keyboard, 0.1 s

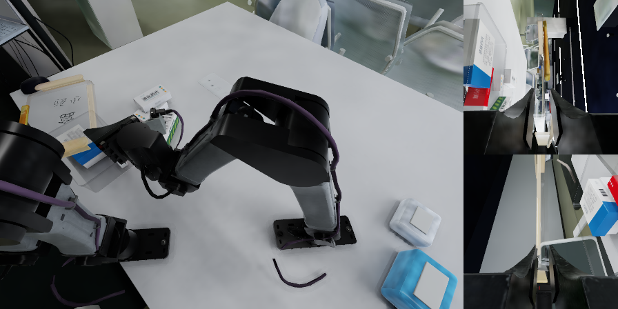R -310 377 284, -78 3 63, 3 100 0, 14. L -434 379 233, -36 1 93, -2 -100 0, 20. Camera 552, 2 85 53, 100 -3 0

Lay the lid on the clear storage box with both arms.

R> s1 x14 L> z30
